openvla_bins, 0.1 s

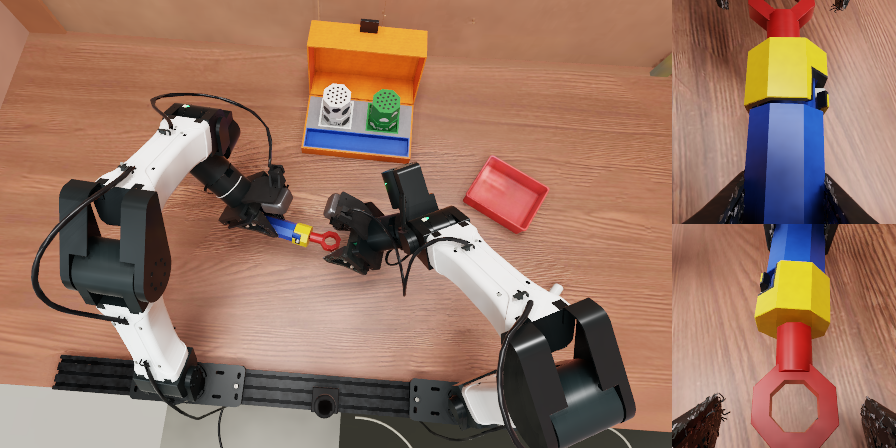R -1 34 747, -77 17 62, 24 -82 52, 67. L -112 3 758, 59 60 54, -31 79 -54, 32. Camera 814, 1 -32 -95

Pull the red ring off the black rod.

128 128 128 128 128 128 178 128 128 128 128 128 128 0
